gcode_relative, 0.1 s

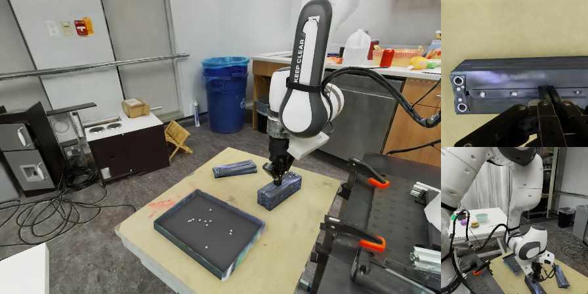R 396 -85 -47, 0 0 -100, 26 97 0, 5. Camera 180 489 398, 54 -70 -47, -81 -59 -4

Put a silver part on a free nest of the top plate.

G91 G1 X0.0 Y0.0 Z0.0 A0.0 B0.0 C0.0 S16.0
